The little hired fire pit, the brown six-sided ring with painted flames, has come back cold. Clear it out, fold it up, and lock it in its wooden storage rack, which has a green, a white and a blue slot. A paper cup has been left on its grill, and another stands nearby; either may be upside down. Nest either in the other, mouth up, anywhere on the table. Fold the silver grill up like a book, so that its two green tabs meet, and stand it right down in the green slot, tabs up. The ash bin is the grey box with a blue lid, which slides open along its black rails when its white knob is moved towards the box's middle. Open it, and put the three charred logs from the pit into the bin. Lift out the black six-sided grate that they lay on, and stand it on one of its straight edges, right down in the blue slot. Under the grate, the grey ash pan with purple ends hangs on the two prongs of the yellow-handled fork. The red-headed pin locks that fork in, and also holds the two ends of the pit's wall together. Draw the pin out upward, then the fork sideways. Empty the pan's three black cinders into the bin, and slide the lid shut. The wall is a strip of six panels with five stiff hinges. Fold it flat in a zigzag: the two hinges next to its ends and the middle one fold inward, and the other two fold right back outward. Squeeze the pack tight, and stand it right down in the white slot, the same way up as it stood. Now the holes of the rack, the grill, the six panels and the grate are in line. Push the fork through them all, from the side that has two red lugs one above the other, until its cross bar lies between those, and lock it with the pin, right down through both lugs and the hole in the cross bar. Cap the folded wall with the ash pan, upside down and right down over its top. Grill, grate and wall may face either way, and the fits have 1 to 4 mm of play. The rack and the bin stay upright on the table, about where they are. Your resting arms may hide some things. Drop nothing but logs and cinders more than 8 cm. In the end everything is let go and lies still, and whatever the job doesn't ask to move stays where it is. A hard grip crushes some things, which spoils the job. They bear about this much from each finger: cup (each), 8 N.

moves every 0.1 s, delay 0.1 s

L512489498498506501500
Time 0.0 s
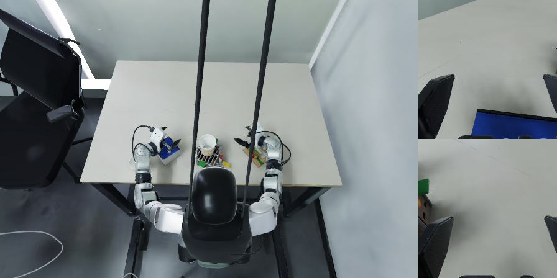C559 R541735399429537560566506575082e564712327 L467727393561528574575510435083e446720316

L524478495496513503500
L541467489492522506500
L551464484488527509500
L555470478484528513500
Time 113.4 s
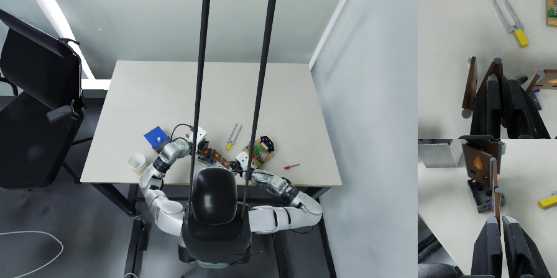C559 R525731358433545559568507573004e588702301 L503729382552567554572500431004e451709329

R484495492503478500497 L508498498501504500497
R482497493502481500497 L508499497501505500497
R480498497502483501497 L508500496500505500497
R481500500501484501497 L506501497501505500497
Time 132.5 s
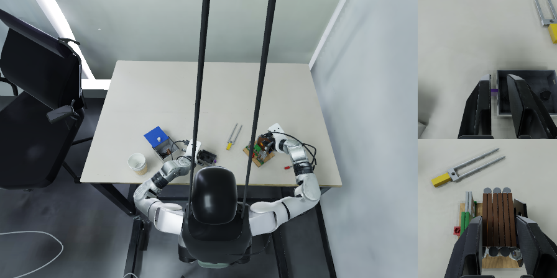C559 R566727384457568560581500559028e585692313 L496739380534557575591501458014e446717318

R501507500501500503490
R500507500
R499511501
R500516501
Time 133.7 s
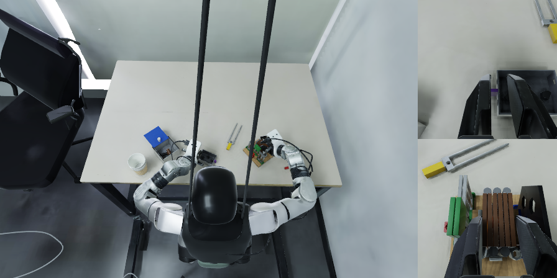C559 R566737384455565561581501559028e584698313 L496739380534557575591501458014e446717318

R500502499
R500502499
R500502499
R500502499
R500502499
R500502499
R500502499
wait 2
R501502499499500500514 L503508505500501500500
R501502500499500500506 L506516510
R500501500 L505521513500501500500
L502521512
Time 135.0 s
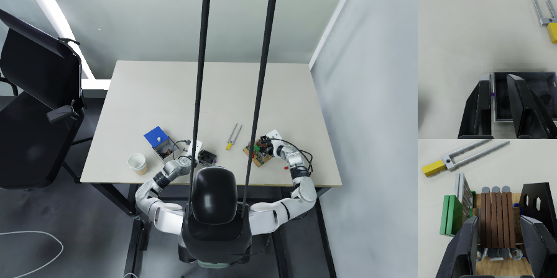C559 R566738384455566560581502559035e584698312 L498742381536557574590500456014e447718319

R504489496 L501516509
R507479491 L500513507
R509468486 L499508504
R508460485502500502500 L499504502
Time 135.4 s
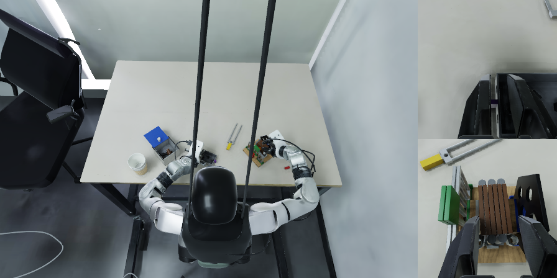C559 R570736381457568559581500558033e586695311 L499748384536557573590499456014e450720319

R506464487502499503500
R503470490502499503500
R499481496502499503500 L499501500500501501485
R498488499502499502500 L500501499500501501485
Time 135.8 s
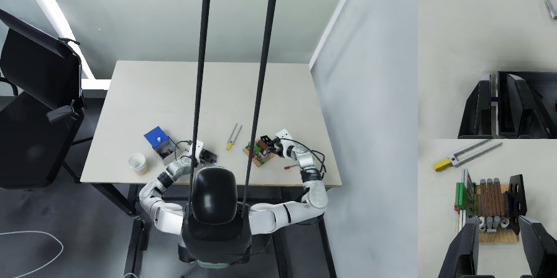C559 R573726376457568559582501558033e588689306 L499748385536557574590500456010e450720319

R498492502502499502500 L500502499500501500495
R499493502
R500493502
R499493503
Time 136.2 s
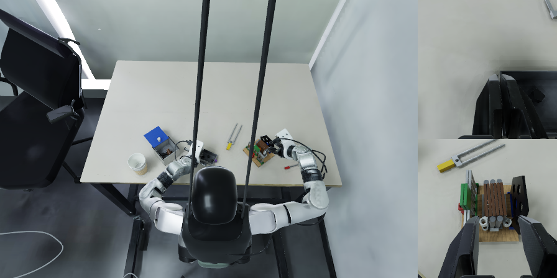C559 R572725376456568559581502559033e588688305 L499748385537556574590500455002e450720319

R500494502 L499489499
R500495502 L499477499
R499496501 L500470500
L502467502
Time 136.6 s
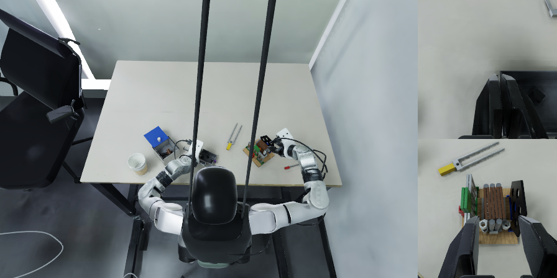C559 R572724376455567560581501559033e588688305 L499747384536558573589501455002e449719320

L502479501
L501487501
L500492502
L500493503
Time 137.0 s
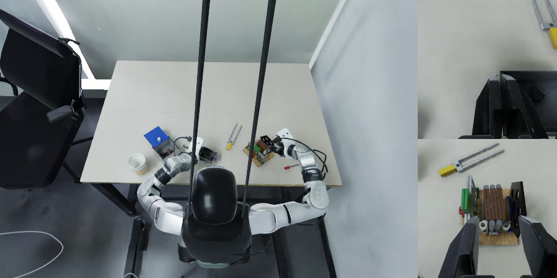C559 R572724376455566560581501559033e588688305 L499740384536558573589501455002e449717321

L500493503
L501493503
L501494503
L501496502
L501498501
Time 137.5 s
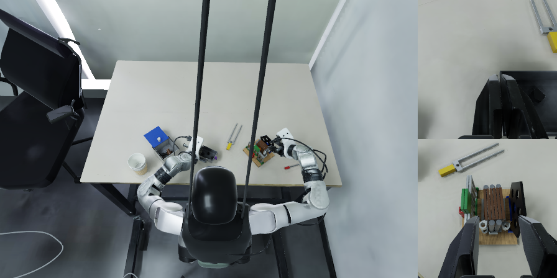C559 R572724376455566560581501559033e588688305 L499739384537557573589501455002e448716322

hold
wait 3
L486490504507499502499
L472480509514497503499
L455468512522497508499
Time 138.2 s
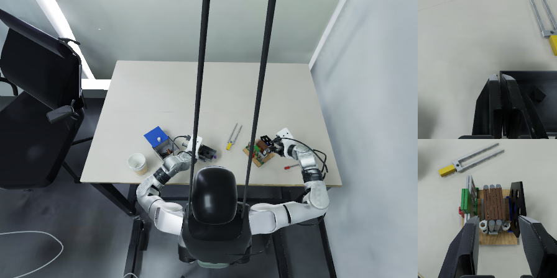C559 R572724376455566560581501559033e588688305 L496737385535554576590503456002e447715320

L446460514527496511499
L439457512527496517499
L440456510526496520499
L438457507522494524499
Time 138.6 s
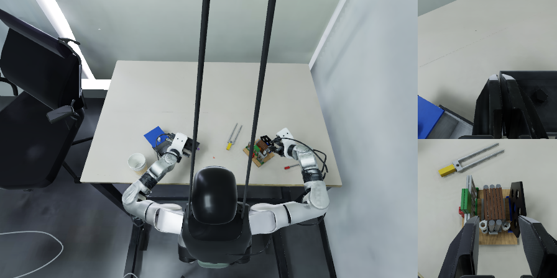C559 R572724376455566560581501559033e588688305 L476725390524535591590527465002e437709313

L436458504518492527499
L442464502513491526499
L448470500509491524499
L459479500505492519499
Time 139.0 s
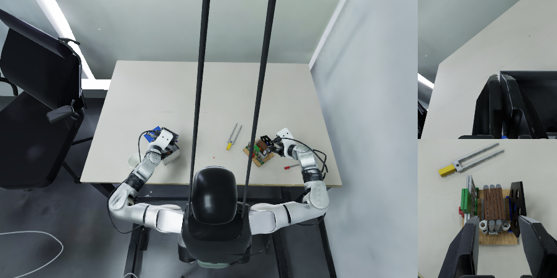C559 R572724376455566560581501559033e588688305 L456712391508520598579558481002e431700306

L468485499503493515499
L480489498505495516499
L486491495508495520499
L498493493512496525499
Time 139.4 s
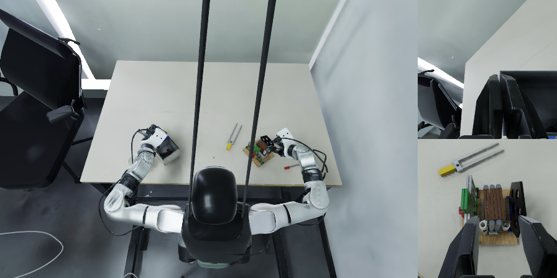C559 R572724376455566560581501559033e588688305 L448707391500516599570571488002e430695304

L506496491514498528499
L510497490516498530499
L512498489516499531499
L513500489516499531499
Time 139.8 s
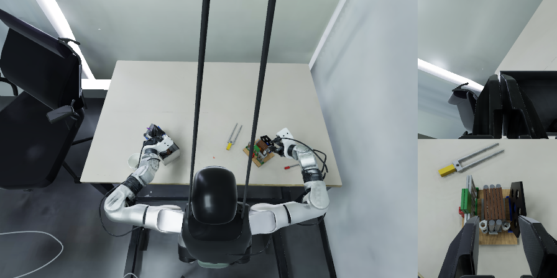C559 R572724376455566560581501559033e588688305 L451705388496496600543590505002e430696304

L514502489516499530499
L515506489516498529499
L516508488516499529499
L516509488516499530499
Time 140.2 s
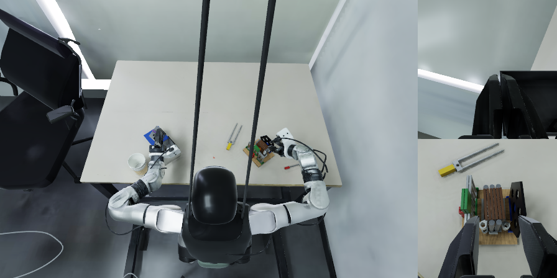C559 R572724376455566560581501559033e588688305 L457707384500477597513596523002e431701305

L516511487516499530499
L516511487516498529499
L516511487515499529499
L513509489512499524499
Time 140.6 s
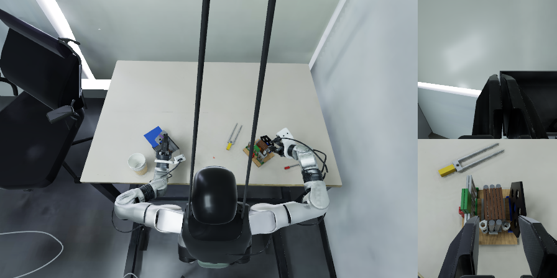C559 R572724376455566560581501559033e588688305 L463710381509462592488591539002e433707308

L510508491509499519499e505511500
L505505494506499512499
L501504496503500507499
L498501498501499504499
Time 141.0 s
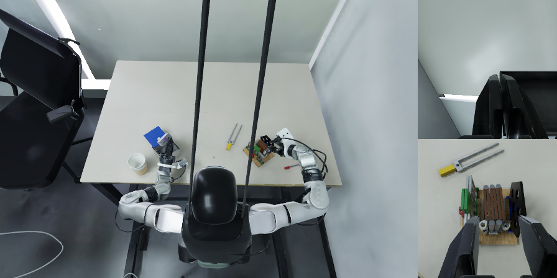C559 R572724376455566560581501559033e588688305 L467712378518454587469581550002e436711308

L499502498
L499501499
L499501499
L499502499
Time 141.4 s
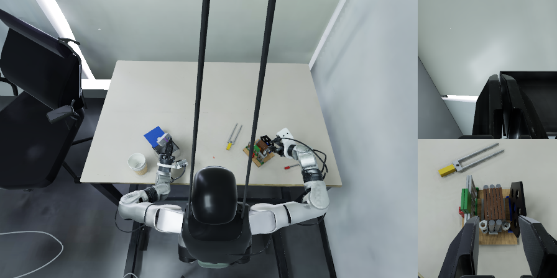C559 R572724376455566560581501559033e588688305 L467712378518453587468580550002e436711308

L499502499
hold
hold
hold
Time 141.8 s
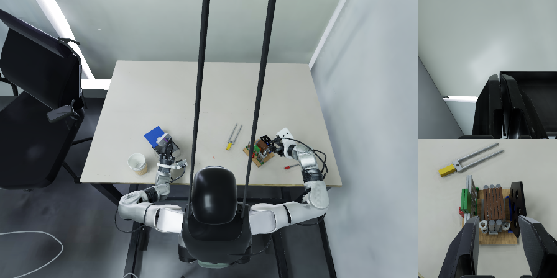C559 R572724376455566560581501559033e588688305 L467713378518453587467580550002e435711308

hold
L516502503496505501499
L532503507491510503499
L555504509487517507499
L568507508484521511499
L574510505485520519499
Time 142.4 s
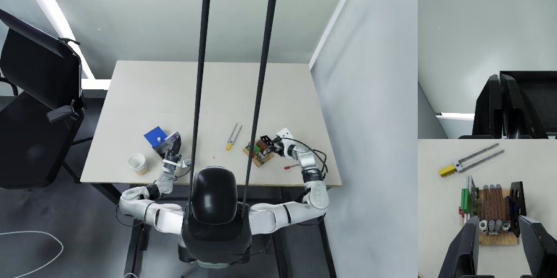C559 R572724376455566560581501559033e588688305 L475713380528461588468582547002e436709312

L576513501485520524499
R488494501498499507500 L570511499491516530499
R476488502495498513500 L565511497495513533499
R460479503491495522482 L556509497501508534499
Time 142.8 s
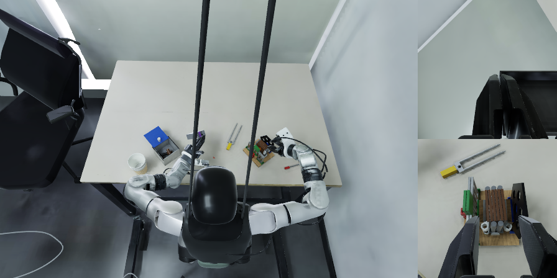C559 R570722377452565559580505559033e588688306 L504715382557489581453577543002e442703324

R452476501488493526482 L550509497505505535499
R449474499487490527491 L542505500510500534499
R450476496485488526500 L538503501514498533499
R456476496487488522500 L530499503517495529499e532494517
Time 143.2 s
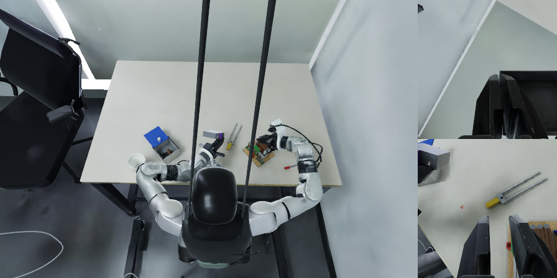C559 R554712379429553547568534565016e585688314 L521717380562508578430549552002e452699333

R463480495488489518500 L524497504518494526499e530495513
R473486495491491513500 L516494505515495519499
R479490496493493509500 L512490505512496513499
R488496497496496505500 L506495503506497507499
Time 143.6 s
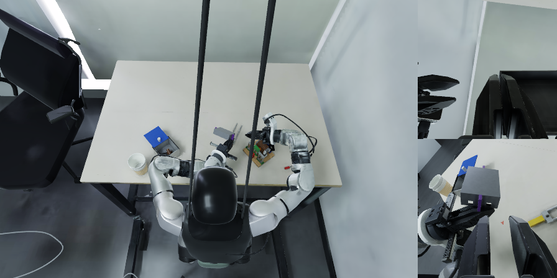C559 R542705378415540533551554567016e580688321 L530717380557510582418517555002e462697338

R492499498498497502500 L504496502503499503499
R495500498 L502496501
R495501498 L503495501
R495500499 L502495501
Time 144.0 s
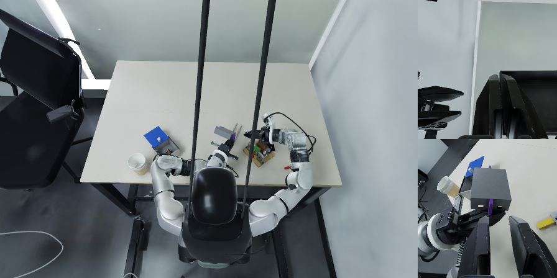C559 R541704378413539531549557566016e579688322 L530717381554510583416512553002e464696338

R495500499 L502495501
R497500499 L502496500
R498500499 L501497501
L501498500
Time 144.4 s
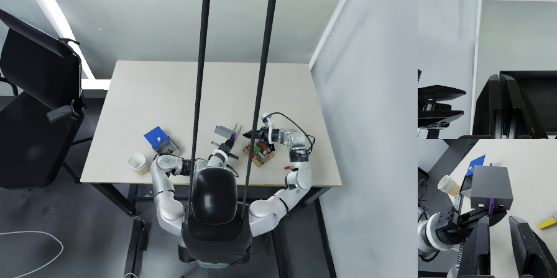C559 R540704377413539529548557566016e579688323 L531716381555509583416511554002e464696339

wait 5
R488504503496502502500
R477509505493503504500
R475509505493502505500
R483507506495503503500
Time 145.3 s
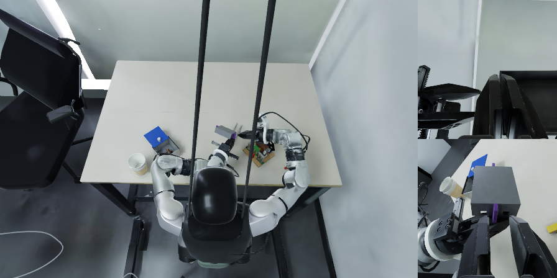C559 R534706378412538528547561564016e577689325 L531716381555509583416511554002e464696339

R492504504498502501500
R497501502
R501500501500501501484
R501500500500501501484
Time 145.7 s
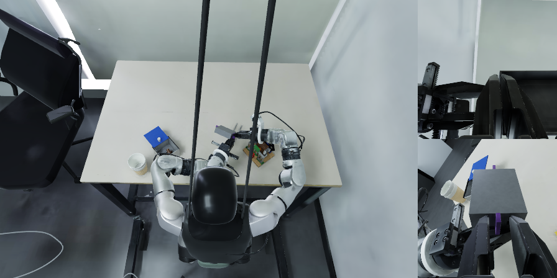C559 R530708379412538528547564561010e576691326 L531716381554509583416511553002e464696339

R501500500500501501495
hold
hold
hold
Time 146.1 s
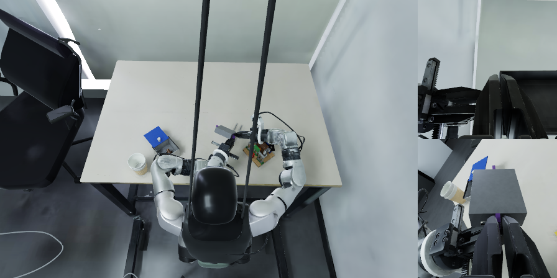C559 R530708379412537529547564561003e576692326 L531716381554509583416511553002e464696339

L500500500500500500514
L500500500500500500509
L500500500500500500505
hold
hold
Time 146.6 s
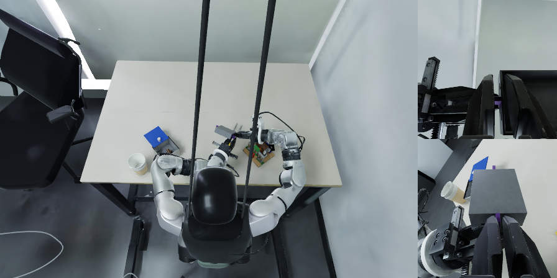C559 R531708379412537529547564561003e576692326 L531715381554509583416511553010e464696338

hold
L496503493
L493507486
L487505476
L484503470
L484500472
